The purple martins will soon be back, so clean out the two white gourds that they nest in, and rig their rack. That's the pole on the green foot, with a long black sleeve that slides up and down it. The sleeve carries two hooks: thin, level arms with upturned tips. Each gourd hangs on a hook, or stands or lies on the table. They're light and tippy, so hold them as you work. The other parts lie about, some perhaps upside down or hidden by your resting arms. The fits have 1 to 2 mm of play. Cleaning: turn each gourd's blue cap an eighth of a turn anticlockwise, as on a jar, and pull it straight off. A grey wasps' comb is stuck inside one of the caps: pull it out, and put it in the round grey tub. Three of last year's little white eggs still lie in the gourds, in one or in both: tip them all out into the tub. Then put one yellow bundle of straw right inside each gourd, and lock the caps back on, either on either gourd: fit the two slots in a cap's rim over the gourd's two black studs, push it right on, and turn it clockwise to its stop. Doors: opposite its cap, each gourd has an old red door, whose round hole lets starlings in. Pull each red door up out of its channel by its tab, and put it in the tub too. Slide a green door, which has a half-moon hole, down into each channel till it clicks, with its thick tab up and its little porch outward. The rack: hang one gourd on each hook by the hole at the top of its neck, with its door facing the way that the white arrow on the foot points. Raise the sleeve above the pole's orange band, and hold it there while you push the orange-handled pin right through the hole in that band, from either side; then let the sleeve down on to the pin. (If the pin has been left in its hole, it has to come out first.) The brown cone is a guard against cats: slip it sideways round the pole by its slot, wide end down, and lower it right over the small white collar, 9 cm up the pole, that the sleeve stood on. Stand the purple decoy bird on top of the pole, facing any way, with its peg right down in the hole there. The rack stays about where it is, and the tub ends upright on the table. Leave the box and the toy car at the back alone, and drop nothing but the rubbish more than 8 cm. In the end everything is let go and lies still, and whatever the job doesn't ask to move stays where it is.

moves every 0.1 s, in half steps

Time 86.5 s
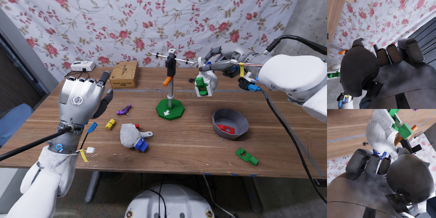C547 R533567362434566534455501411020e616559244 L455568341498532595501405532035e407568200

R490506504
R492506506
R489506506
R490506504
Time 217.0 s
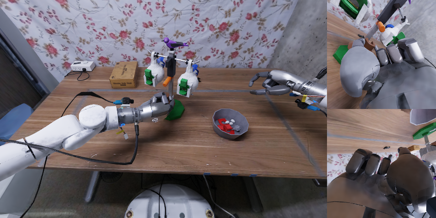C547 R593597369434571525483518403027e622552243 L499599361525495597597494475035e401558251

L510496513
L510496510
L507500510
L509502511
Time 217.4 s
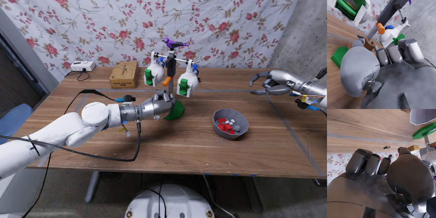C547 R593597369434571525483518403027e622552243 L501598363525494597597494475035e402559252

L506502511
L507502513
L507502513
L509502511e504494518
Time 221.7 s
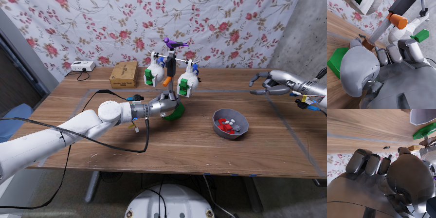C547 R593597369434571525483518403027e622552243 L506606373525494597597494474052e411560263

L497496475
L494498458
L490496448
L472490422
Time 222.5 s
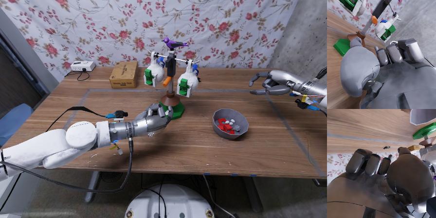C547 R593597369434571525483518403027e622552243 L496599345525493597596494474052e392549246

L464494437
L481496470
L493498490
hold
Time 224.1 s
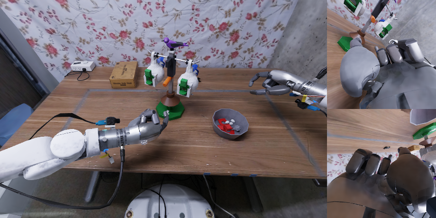C547 R593597369434571525483518403027e622552243 L492598339525494597597494474052e388545242

done
